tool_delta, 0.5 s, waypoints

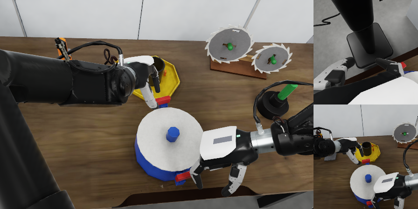R 213 595 159, -3 80 -60, -94 18 28, 42, tips -6 109 185, -5 171 180, -14 122 115, -33 124 111, -52 127 109. L 81 582 388, 55 81 -21, 13 16 98, 44, tips 10 110 183, 8 172 178, 17 124 114, 36 124 110, 55 128 108. Camera 724, 12 84 53, 99 -14 0

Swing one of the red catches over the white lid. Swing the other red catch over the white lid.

R500501500500500500508t500500500i500499500m500500500 L511501509500500500506t500500500l500500500
